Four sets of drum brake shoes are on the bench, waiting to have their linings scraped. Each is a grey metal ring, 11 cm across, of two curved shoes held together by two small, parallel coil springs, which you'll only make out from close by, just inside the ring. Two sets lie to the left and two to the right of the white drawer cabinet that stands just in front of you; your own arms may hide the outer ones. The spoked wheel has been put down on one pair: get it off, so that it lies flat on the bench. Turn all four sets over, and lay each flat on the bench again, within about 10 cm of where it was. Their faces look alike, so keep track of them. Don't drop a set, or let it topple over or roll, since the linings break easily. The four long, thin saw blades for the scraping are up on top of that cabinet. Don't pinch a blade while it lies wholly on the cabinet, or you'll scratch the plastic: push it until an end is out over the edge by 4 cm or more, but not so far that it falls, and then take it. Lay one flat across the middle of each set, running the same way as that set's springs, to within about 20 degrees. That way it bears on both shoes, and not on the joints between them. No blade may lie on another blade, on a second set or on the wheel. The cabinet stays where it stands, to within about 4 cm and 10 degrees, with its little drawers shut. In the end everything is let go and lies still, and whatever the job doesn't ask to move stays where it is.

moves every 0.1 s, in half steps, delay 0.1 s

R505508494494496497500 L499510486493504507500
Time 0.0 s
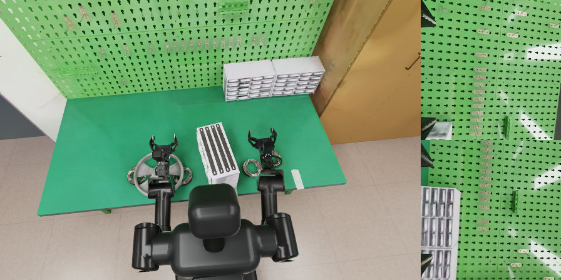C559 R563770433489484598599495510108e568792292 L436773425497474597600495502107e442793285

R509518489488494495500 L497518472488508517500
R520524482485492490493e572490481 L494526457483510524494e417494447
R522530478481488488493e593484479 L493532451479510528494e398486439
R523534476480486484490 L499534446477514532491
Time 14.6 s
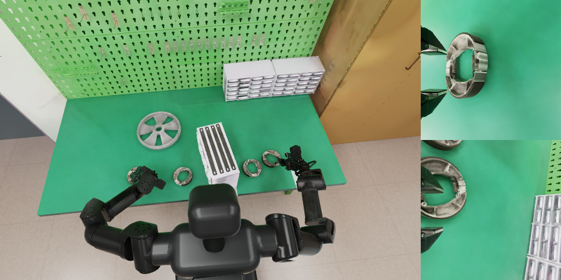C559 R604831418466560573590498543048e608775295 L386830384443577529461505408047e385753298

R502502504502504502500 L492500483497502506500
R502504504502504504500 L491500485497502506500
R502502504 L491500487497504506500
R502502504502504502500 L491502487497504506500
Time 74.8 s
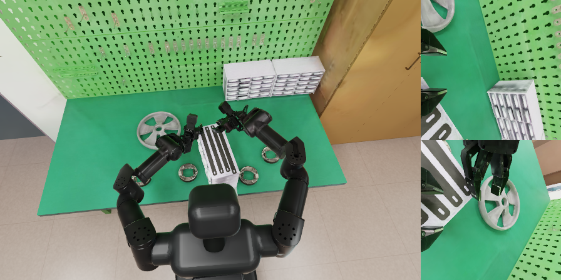C559 R503787441432568528545507589046e581728353 L477787446516550585597509477045e415750333

R500510502
R498510500
R501512494
R503516488
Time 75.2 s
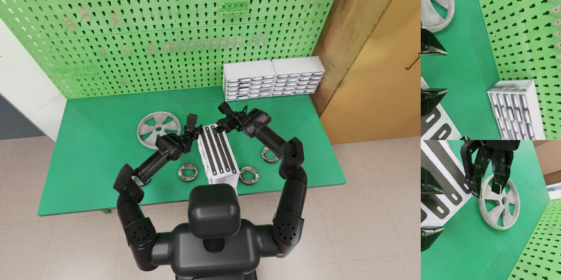C559 R503788442432567529545507589046e580729353 L477787446516550585597509477045e415750333

R506514479
R509514473
R511514471
R511514471
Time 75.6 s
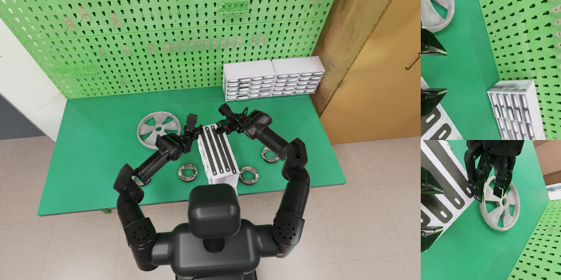C559 R503788439432567529545506589046e583729352 L477787446516550585597509477045e415750333

R511514471
R511514471
R511514471
R511514469
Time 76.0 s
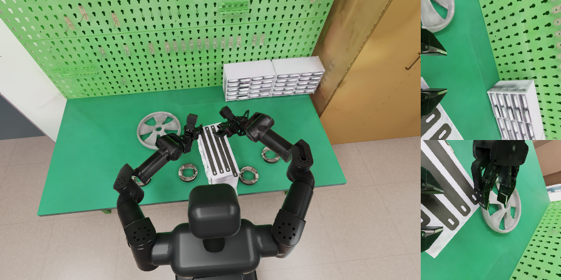C559 R505788435432567529545506589046e588729350 L477787446516550585597509477045e415750333

R511514469
R511514471
R508514481
R508514481
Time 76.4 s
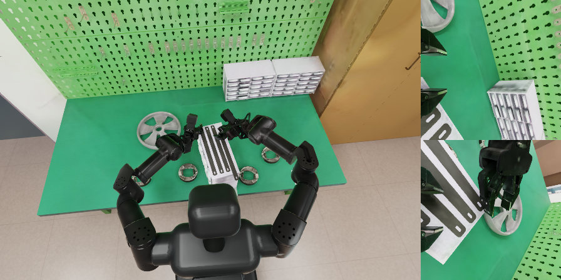C559 R506788430432567529544506589047e593730348 L477787446516550585597509477045e415750333

R508514479
R508514479
R508514479
R508514477
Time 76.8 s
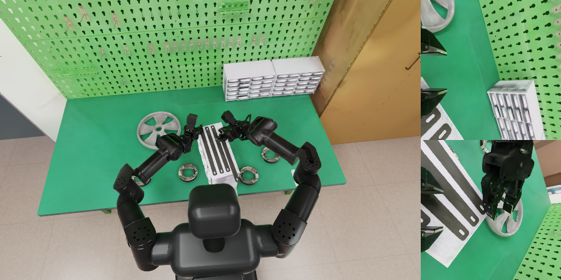C559 R507788428432567529545506589047e595730347 L477787446516550585597509477045e415750333

R508514477
R508514483
R505514490e502514496
R505514492e500514498
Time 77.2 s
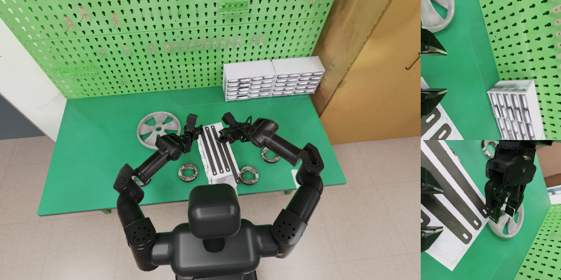C559 R507788426432567529544506589047e597730346 L477787446516550585597509477045e415750333

R503514492
R503514492
R503514492
R503514492
R503514492
R503514492
R508490485
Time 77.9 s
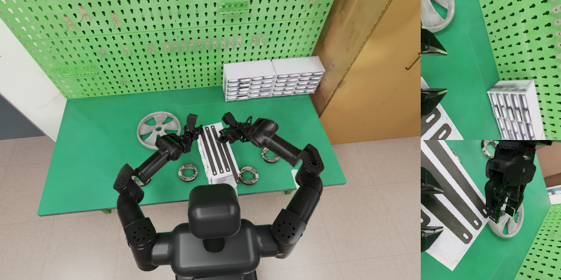C559 R507788426432567529545507589047e597731346 L477787446516550585597509477045e415750333

R510466477
R518468460502508502500
R524476446508514505500
R529498431506512503500
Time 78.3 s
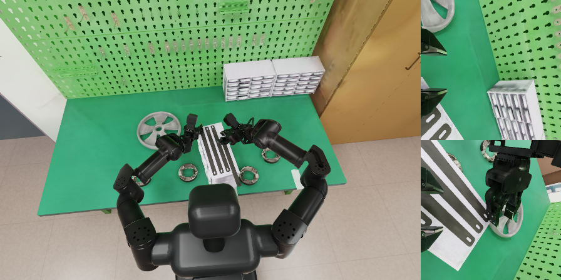C559 R511784418433566534550506587047e604729341 L477787446516550585597509477045e415750333

R516498457504506502500
R514498457504510502500 L500494500498504500500
R522496444506518505500 L502488500496510500500
R527498428506518505500 L498480502496510500500
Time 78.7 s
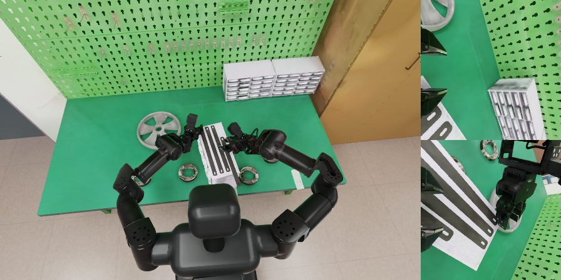C559 R514784409435564541556504583047e612730334 L478787445518551584596508474045e414749333

R519500452504510502500 L496482504
R517500451504514502500e530512459 L502486502496510498500
R526496444508524503500e535512447 L513490495492518497500
R525502434506522503500 L506486499494516499500
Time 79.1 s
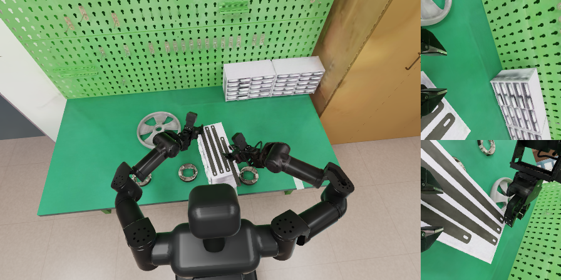C559 R519783399440561552566501575047e620732324 L479785444526554580594506465045e413746334

R523504434504522502500 L510488497494518497500
R525502432506526503500 L512492497492520497500
R520506440504522500500 L506492501494514499500
R518508438504520500500 L508492499494516499500
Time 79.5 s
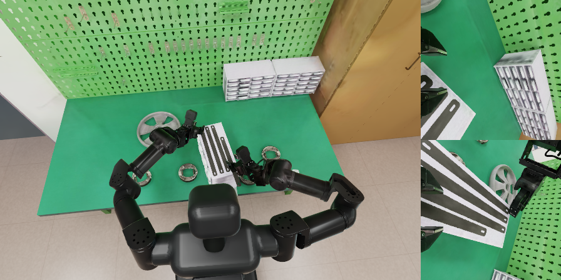C559 R525783387451557565579498561047e626732314 L482785442538558572588501452045e413743335

R520502442506522503500 L513494495494518499500
R518508442502520502500 L508494499494514499500
R510506465500512502500 L506494503498508500500
R507506471502512502500 L504496502498508500500
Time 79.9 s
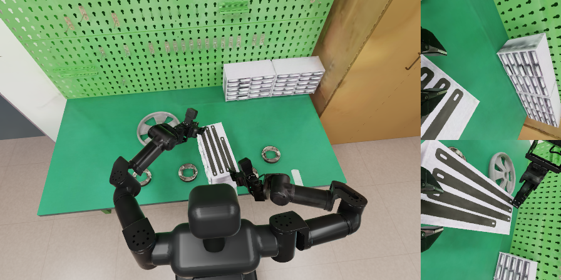C559 R528784376461554574587497548047e629733308 L485785441547561563581498442045e414739337

R509504475504516502500 L508498499496512500500
R503510468500514504500 L506496501496512500500
R501506474500512504500 L506494501498508500500
R500506478500510502500 L504496502498506500500
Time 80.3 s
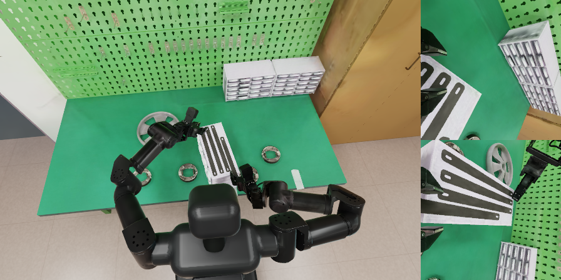C559 R530784372468552579592497539047e629735307 L487785440552563558577495436045e415738338

R497504486 L502496502
R497502488500504504500 L500494504500504500500
R499500488502508504500 L504496500498506500500
R500506482502510504500 L504496502498506500500
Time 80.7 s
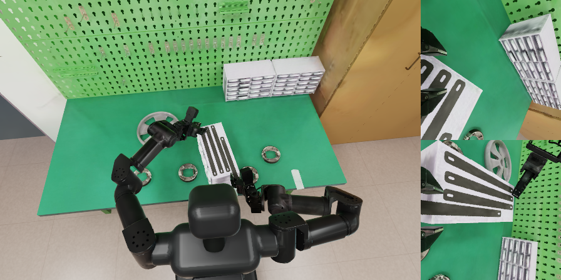C559 R531784370472551582594498534047e628737307 L488785439555564554574493433045e416737339

R498506484502508504500 L504496502498506500500
R497506488 L500494504
R497502494 L500494504
L498494504
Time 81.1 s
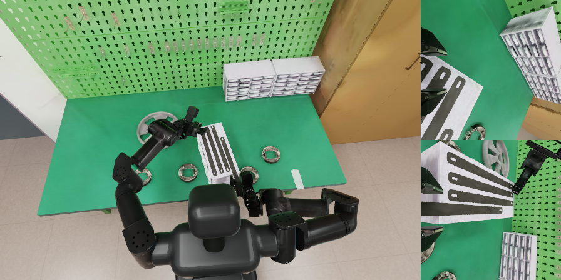C559 R531785367475549583596499529047e628739307 L489785439557565551572491431045e417736339

L498496504
L498496504
L498494504
L500494502
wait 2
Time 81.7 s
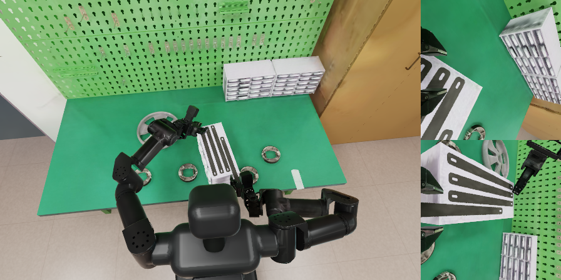C559 R531785367475549583596500529047e628740307 L488785439557564551572492431045e417736339

hold
R500508496 L502506496
R503516492 L505514492
R503524492 L503518492
R505528494 L500516496
R502526496 L500514498
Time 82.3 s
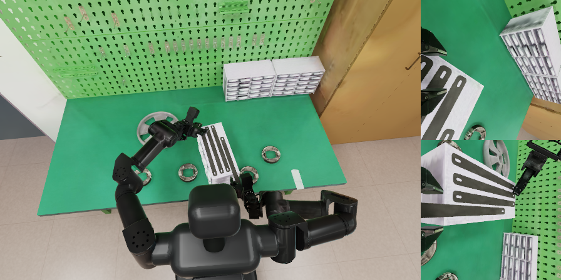C559 R531788366474549584596500529047e627741307 L489786439557564552572492431045e416736339

R502524498 L500514498
R500514500498500498460 L501514494
R502506502498500498460 L503514488
R502500502500500500465 L504512478
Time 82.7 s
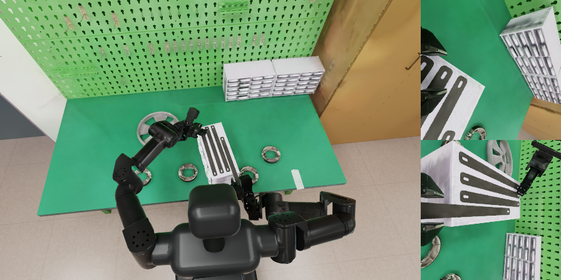C559 R531791365475550583596499529029e627742306 L489787439557564552572493431045e416737339

R502500504500500500478 L507512473
R502500504500502500478 L507512473
R504500504500502500478 L507512473
L507512471
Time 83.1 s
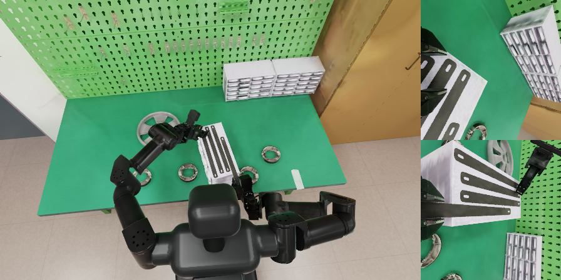C559 R531791365475550583596500529023e627742306 L490787435557564552572493431046e414738337

L507512471
R507478495500502500490 L507512471
R511454487500506500490 L507512473
R537460494502518500490 L507512473
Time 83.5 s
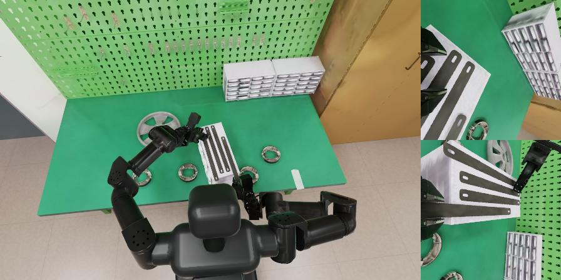C559 R532789365476551583596500528023e628741306 L491787431557564552572493431046e411739336

R562480504502528500490 L507512473
R544496502500518500490 L504512478
R532524501500514500490 L504512480
R538548502500520500490 L506512479
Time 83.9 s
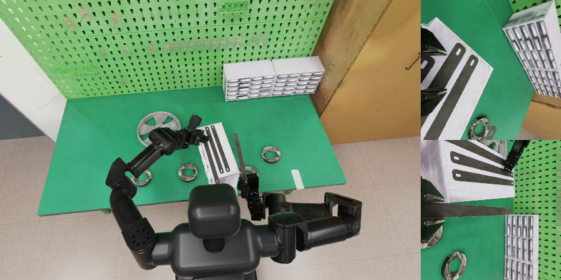C559 R541785365488549586599500513023e629738303 L492787427557564552572493431046e409740334

R534554497496518500490 L506512479
R517558494496512500490 L504512480
R511568495498510500490 L504512480
R507578493498508500490 L504512478
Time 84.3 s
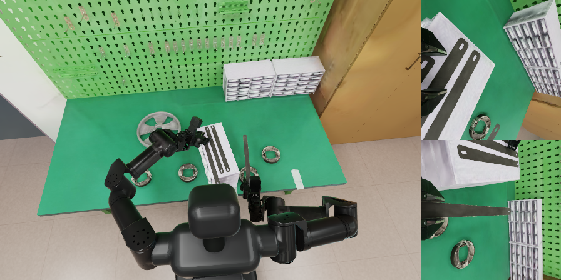C559 R547795366498549587600500502023e628743303 L493787425557564552572493431046e408740333

R509578493498508500490e483550486 L504512476
R509578493496510500490e482550482 L504512478
R511576493496510500490 L504512478
R509574495498510500490 L504496476
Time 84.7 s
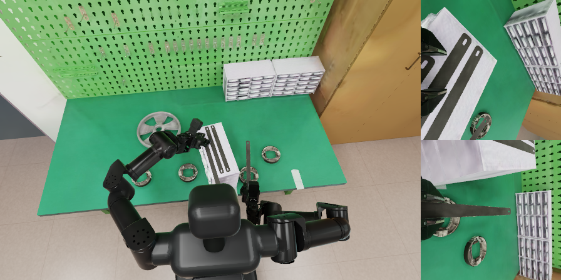C559 R549810366504549587600499496023e624752301 L494787422557563553572493431046e407741332

R509576495500508500490 L504480476496500502500
R507574493498508500490 L504466480e498500498
R505564492498506500490 L510474463496492502500e495512491
R500552496498504500490e480536478 L514494439492486501500
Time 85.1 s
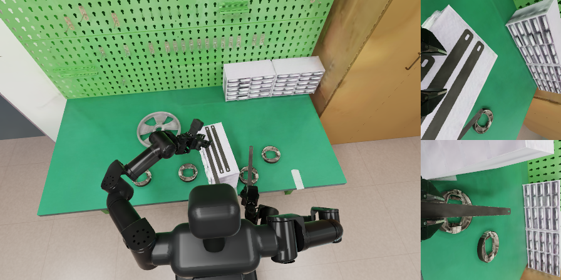C559 R551824366509549587599499489023e620760300 L494783417555566552573493432046e406741332

R499552494498504500490e481534474 L518504423490488503500
R501532494 L511504451494494501500
R499528494 L513502453492490501500
R498530500 L512504439485480505500
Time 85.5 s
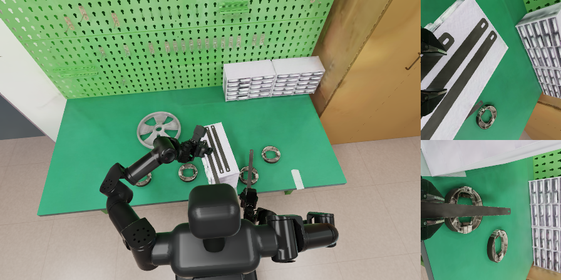C559 R551832365511550586599499487023e616766297 L497783406549570553579490440046e405744329

R498534498500502500490 L521504430486484503500
R498520496 L523504430484480502500
R496508496e496510483 L521504428479474504500
R496502498e498506484 L521504450486486503500
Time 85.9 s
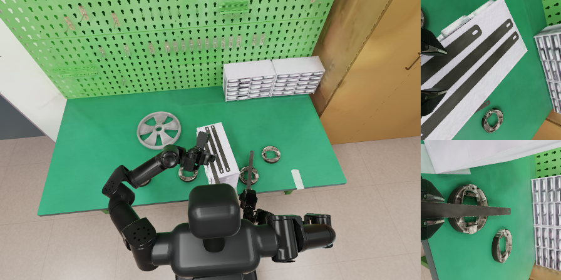C559 R552836365512549586599499486023e614768296 L499783393537577552589487456046e406748329

R498502496 L519506450484486502500
R496500498 L518504438479476504500
R496498498 L521506450486486503500
R496498500 L519506452486486503500
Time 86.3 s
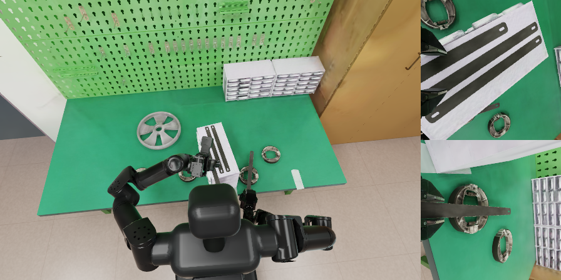C559 R552837365512549586599499486023e614769295 L502783382527584547594486470046e410751330

L516504443479474504500e521498514
L525506432476472504500e511448531
Re499504486 L516506441477474506500
Re500506484 L505502468489486507500
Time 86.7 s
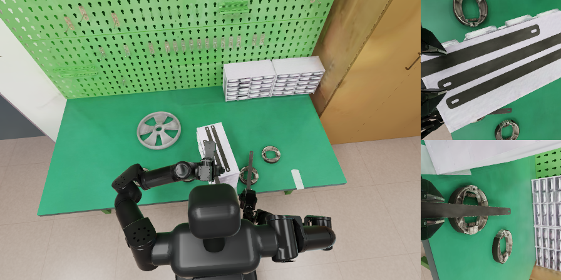C559 R551837365512549586599499487023e614769294 L506784371518591538598484492046e413747333

L505502472489486505500e509440527
L505502468485478505500e515434528
L502500476489484505500
L502502478489488505500
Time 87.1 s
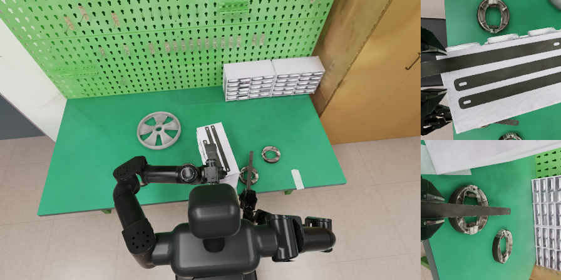C559 R551837365512550586599499486023e614769293 L507784365510595531599487507046e415736339

L502504478488484503500e516464516
L504500480490486503500e517462514
L502500484492488503500
Re499504486 L501500490496494502500
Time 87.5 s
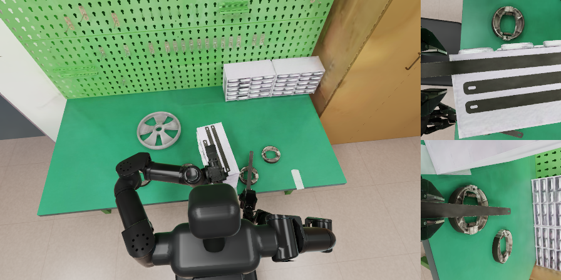C559 R551837365512550586599499486023e614769292 L507785361505597524598490519046e419730341

Re497504486 L501502488494494501500e511470507
L502504484492490503500e515462510
L501500490494490503500
L503502492496494502500
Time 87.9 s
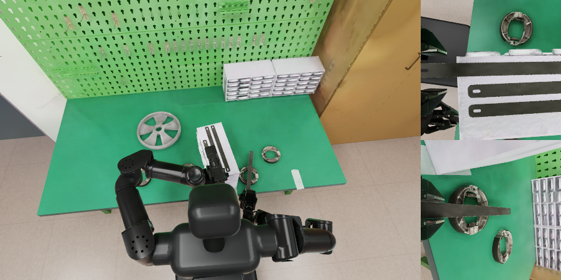C559 R551837365512550586599499486023e614770291 L508785359503598519596492526046e421726343

Le504490502
Le502490502
hold
hold
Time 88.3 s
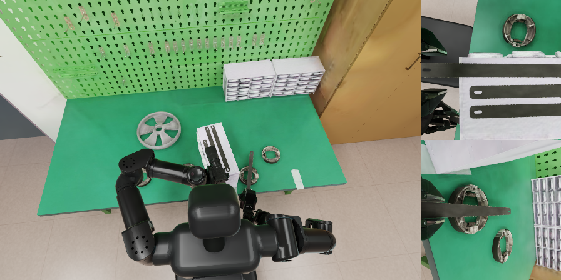C559 R551837365512550586599499486023e614770291 L508785358502598518596493528046e422724343

hold
R498508500 L500510498
R498518502 L500520498
R500524502 L498524498e504486502
R500524502 L498526500e506480503
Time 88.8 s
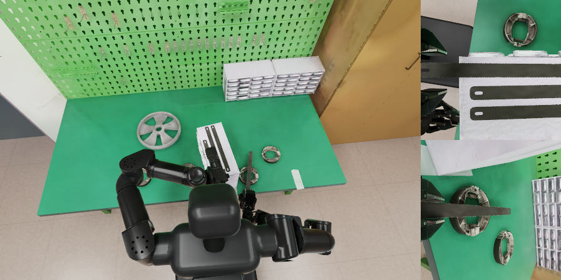C559 R551839365512549586599500487023e613771291 L508788358502598518596493527046e422725343

R502514500500502500523 L496520504
R502506498500502500523 L498518502
R502504498500500500520 L500510502500498500460
R504504498498500498506 L500504500500498500460
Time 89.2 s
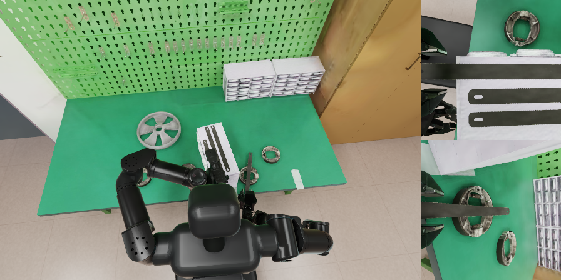C559 R550841366512549586599500486042e612772290 L508791358502598518596493528041e423723344

R504502498 L500502502500500500465
L500500500500500500478
Re499502492 L500500500500500500478
Re499502492 L500500500500500500478
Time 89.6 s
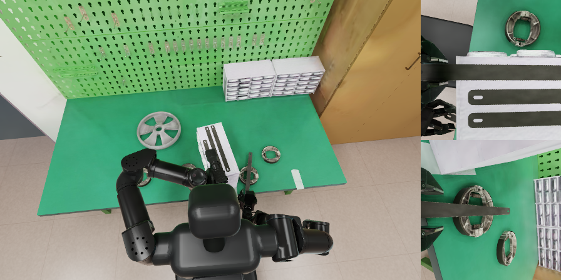C559 R551841365512550586599499486045e612772290 L508791358502598518596493528023e423723344

hold
hold
R498474502500498502500
R498446502500496500500
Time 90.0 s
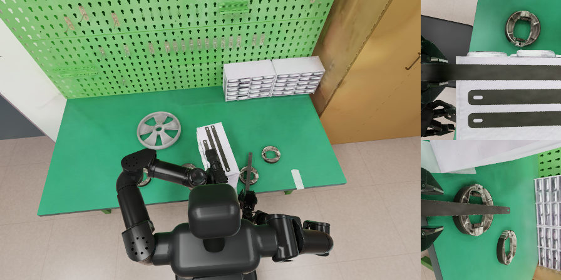C559 R551840365512550586599499486045e613771290 L508792358502598518596493528023e423723344

R508438525500484500500 Le502484502
R509444545498472500500 Le502484502
R518450558500466498500 L492478501
R516452562500464498500 L486454501500502500490
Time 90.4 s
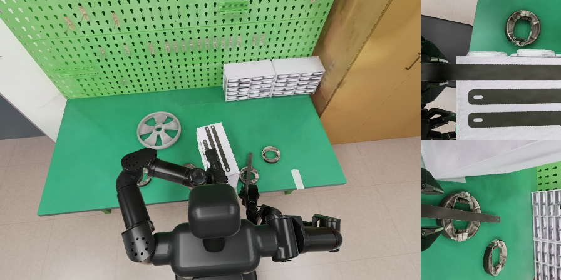C559 R550830370499552585600500502045e620762293 L508791358502598518596493528023e422721343

R518460556500468496500 L463462510502504498490
R515462552502472498500 L440484518502506498490
R512470541500476498500 L434496517
R510468543500478498500 L434500517502502500490
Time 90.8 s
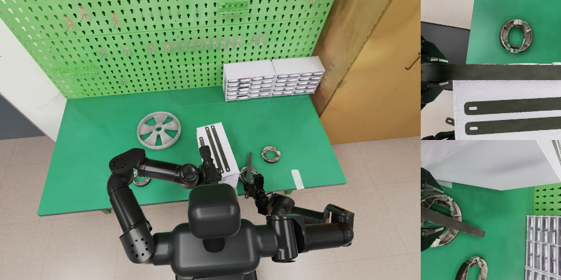C559 R552824380479553582597500525045e627749297 L499786359503598518597493524023e413718340

R505464547500478498500 L432504517502506500490
R505462549500478498500 L428506519
R501458550498476498500 L434520517500502500490
R499456554498476496500 L440534518500504500490
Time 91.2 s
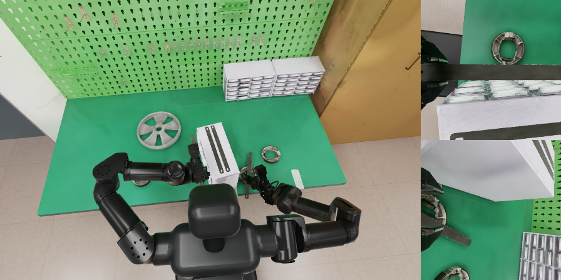C559 R551818387465555575591501542045e629743300 L485788362503598518598493520023e401718332

R496452556500478496500 L442542514498504500490
R488450555498478498500 L455552509498502500490
R482446556496478498500 L465562507500502500490
R476440562496478498500 L472566503
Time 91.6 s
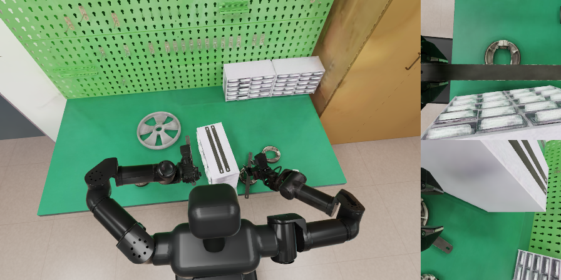C559 R549810396453559566582501557045e629739304 L475797365504598519598493517023e395720326

R486458543500488500500 L480542502
R484456541500490500500 L484542502498502500490
R474460540494484497500 L483554506
R466440557498482500500e471518547 L476568502498502500490
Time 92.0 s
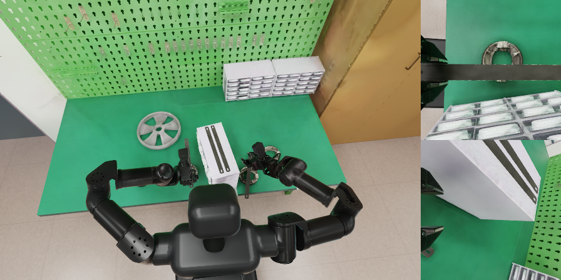C559 R544803403446562557574503567045e626740310 L471807366504598519599493515023e394723325

R480456540500490500500e479514530 L484546498
R480458538500490500500 L484544500
R472458541494484497500 L483554504500502498490
R466444555496482500500 L480566502
